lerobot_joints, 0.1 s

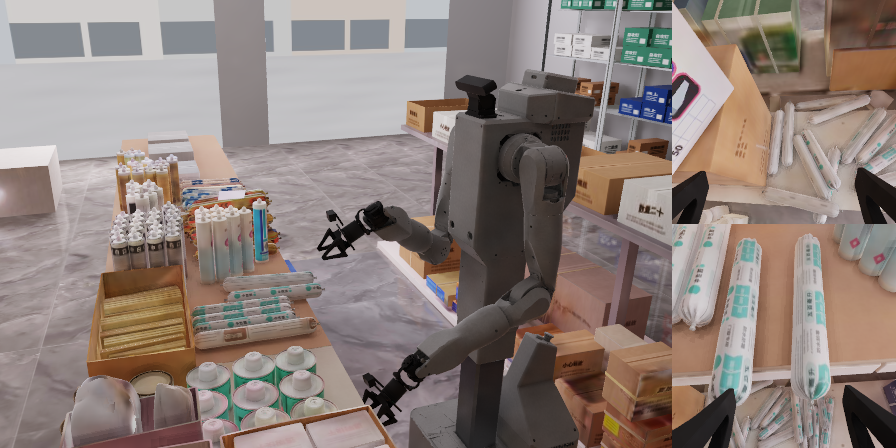R joints -13 1 28 110 -39 -54 -59, 625 -18 122, 84 -8 -53, -10 -100 0, 66. L joints -2 6 0 -72 -3 19 -2, 591 300 -298, 77 11 -63, 1 -99 -16, 89. Torso joints -183. Base. Camera 1172 1691 874, -31 -89 -34, -95 33 0
{"right_j1.pos": -13.2, "right_j2.pos": 1.1, "right_j3.pos": 27.7, "right_j4.pos": 110.2, "right_j5.pos": -38.5, "right_j6.pos": -54.4, "right_j7.pos": -59.2, "right_grip.pos": 74, "left_j1.pos": -2.3, "left_j2.pos": 5.8, "left_j3.pos": 0.4, "left_j4.pos": -71.8, "left_j5.pos": -2.5, "left_j6.pos": 19.0, "left_j7.pos": -1.9, "left_grip.pos": 99, "t1.pos": -182.6, "forward.pos": 0.0, "left.pos": 0.0, "turn_left.pos": 0.0}

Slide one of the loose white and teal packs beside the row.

{"right_j1.pos": -13.2, "right_j2.pos": 1.1, "right_j3.pos": 27.7, "right_j4.pos": 110.2, "right_j5.pos": -38.5, "right_j6.pos": -54.4, "right_j7.pos": -59.2, "right_grip.pos": 75, "left_j1.pos": -2.3, "left_j2.pos": 5.9, "left_j3.pos": 0.4, "left_j4.pos": -71.8, "left_j5.pos": -2.5, "left_j6.pos": 19.0, "left_j7.pos": -1.9, "left_grip.pos": 99, "t1.pos": -182.7, "forward.pos": 4.2, "left.pos": 9.2, "turn_left.pos": 0.0}
